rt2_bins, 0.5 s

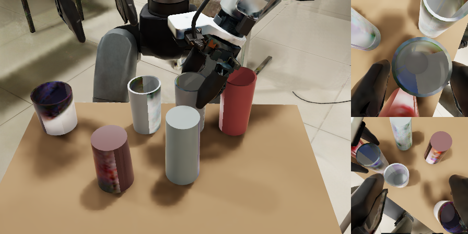R 301 -123 115, 57 30 -76, 47 -88 1, 69. L 317 8 13, 13 -48 -87, -97 -24 -1, 64. Camera 806 -57 374, -75 5 -66, 8 100 -1

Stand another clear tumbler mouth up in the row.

0 151 150 117 129 129 129 20 124 139 166 128 128 128 37
